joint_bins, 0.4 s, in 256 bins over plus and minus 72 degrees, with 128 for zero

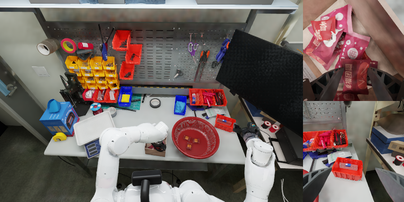R joints -143 -30 176 -104 74 59 4, 397 -638 260, 84 -28 -47, -32 -95 0, 77. L joints -45 -99 45 -90 -161 47 17, 392 -75 35, 17 3 -99, -74 -66 -14, 39. Camera -126 -18 1120, 67 -3 -74, -6 -100 -2

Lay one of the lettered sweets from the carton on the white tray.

128 128 128 128 128 128 128 255 128 128 128 128 128 128 128 0
